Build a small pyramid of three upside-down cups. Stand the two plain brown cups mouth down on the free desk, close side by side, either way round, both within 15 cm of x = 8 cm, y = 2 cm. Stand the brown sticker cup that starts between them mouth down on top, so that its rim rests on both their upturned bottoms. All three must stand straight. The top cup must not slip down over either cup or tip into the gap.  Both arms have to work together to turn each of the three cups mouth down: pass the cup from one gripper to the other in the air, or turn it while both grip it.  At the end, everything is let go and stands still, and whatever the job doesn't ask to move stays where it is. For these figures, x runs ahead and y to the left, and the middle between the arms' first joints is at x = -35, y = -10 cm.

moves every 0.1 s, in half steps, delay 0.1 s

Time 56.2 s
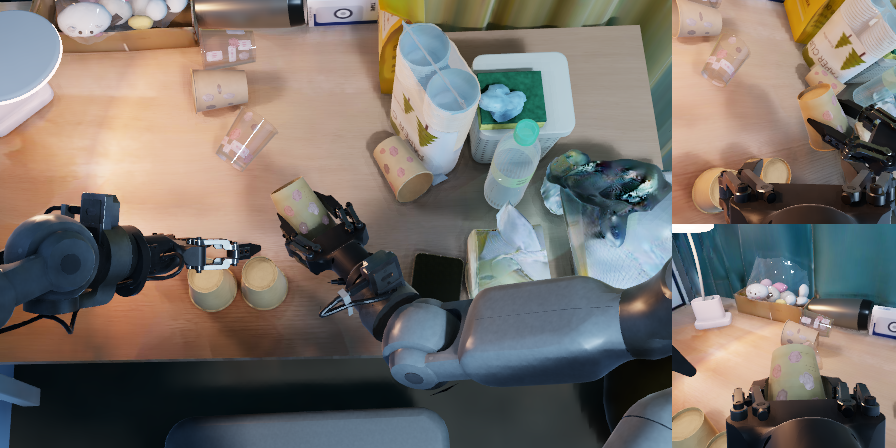C572 R488793349445544571581506559061e600701291 L473784333558576531582445481088e364688263

R499492478510490504500 L511484513490494494500
R493482478514488507500 L517482511486492491500
R493486474512486509500 L519478513487492489500
R497490480508490506500e521516477 L513482513490494494500
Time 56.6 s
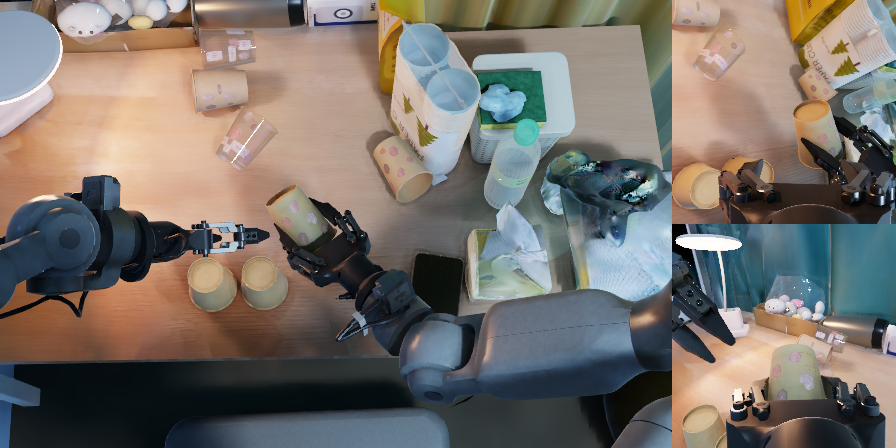C572 R486791345438537570576505565061e602702289 L476781334561575527579440490088e365688265

R501490484510492504500e523520475 L511482513490494494500
R499484482514490507500 L515480511488492491500
R499488482512490507500 L513482513490492492500
R501494488508492504500 L512486509492496494500
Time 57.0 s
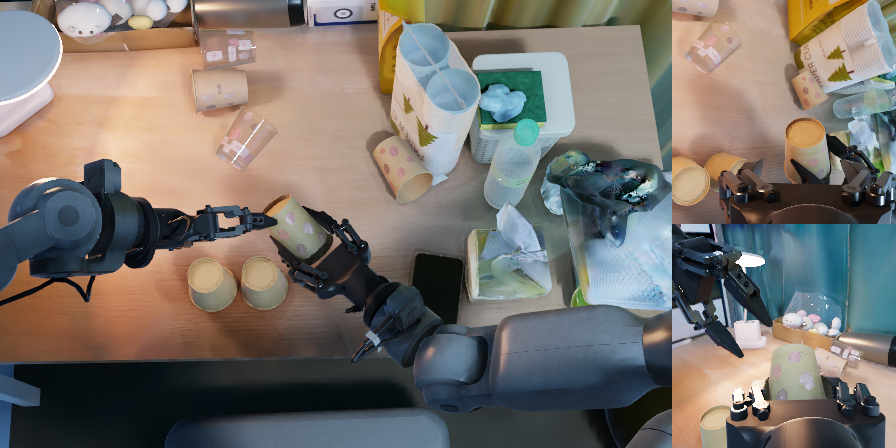C572 R485788341431527567570502572061e606705285 L479777336564573524575434500088e366688267

R499494490506494502500e515514479 L508490506492496496500
R500494496e513514483 L504494504
R504496500 L500496502
R500496502
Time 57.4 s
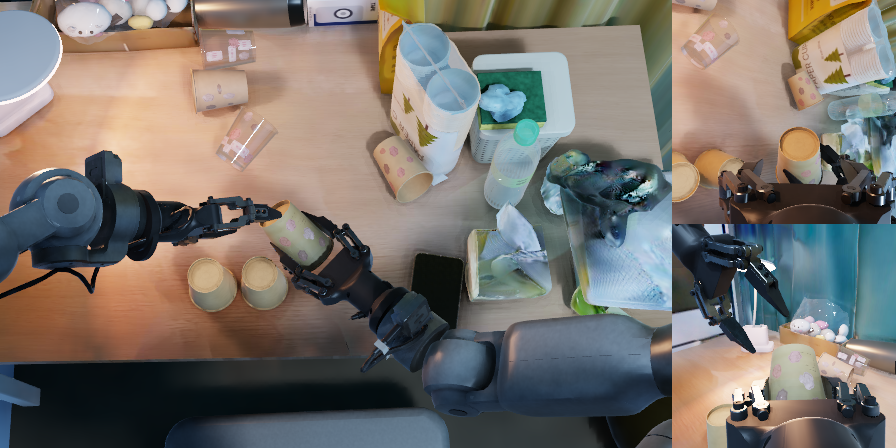C572 R485787339429525565568501573061e608706283 L480776337565572523574433503088e367688268

R498496500
R496496500
R498496500
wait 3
L506508504500502500494
L512516507500502500494
L518522507500500500488
